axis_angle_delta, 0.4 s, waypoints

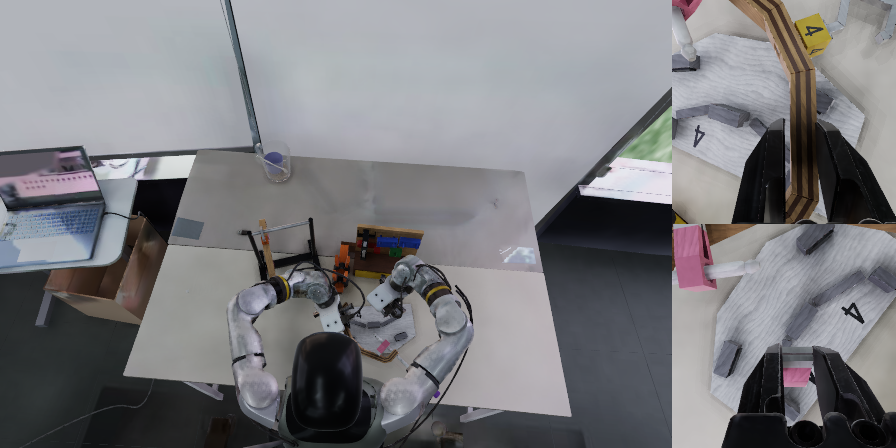R 258 -133 97, -33 26 -91, 74 67 -8, 15. L 218 -28 74, -34 -45 -82, -34 88 -33, 14. Camera -90 -17 1136, 51 2 -86, 4 -100 0

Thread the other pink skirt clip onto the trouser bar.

right position: -1.6 2.8 0.7; rotation: 0.83 0.28 0.47 7.3; gripper: 0.0
left rotation: 0.08 -0.01 -1.00 0.1; gripper: 0.0
